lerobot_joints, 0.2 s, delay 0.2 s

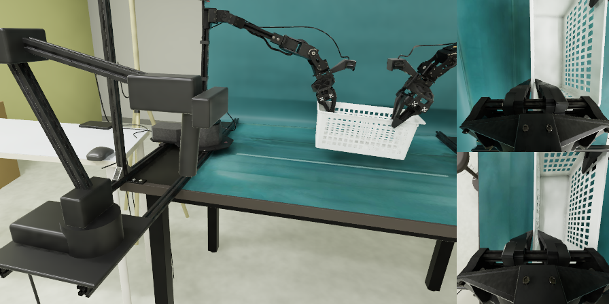R joints 14 -18 38 -9 43 17, -59 -134 163, -1 47 -88, 100 2 0, 6. L joints 12 3 18 -7 45 15, 69 33 149, 0 -43 -91, -100 0 0, 2. Camera -1054 121 398, 91 22 -35, 24 -97 1
{"right_j1.pos": 14.5, "right_j2.pos": -18.2, "right_j3.pos": 37.9, "right_j4.pos": -9.1, "right_j5.pos": 43.2, "right_j6.pos": 17.3, "right_grip.pos": 10, "left_j1.pos": 11.7, "left_j2.pos": 2.7, "left_j3.pos": 18.2, "left_j4.pos": -6.8, "left_j5.pos": 44.6, "left_j6.pos": 14.8, "left_grip.pos": 4}

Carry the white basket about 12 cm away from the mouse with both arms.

{"right_j1.pos": 11.5, "right_j2.pos": -19.0, "right_j3.pos": 37.9, "right_j4.pos": -7.0, "right_j5.pos": 42.9, "right_j6.pos": 13.3, "right_grip.pos": 0, "left_j1.pos": 13.6, "left_j2.pos": 2.8, "left_j3.pos": 17.0, "left_j4.pos": -8.1, "left_j5.pos": 44.8, "left_j6.pos": 16.9, "left_grip.pos": 0}
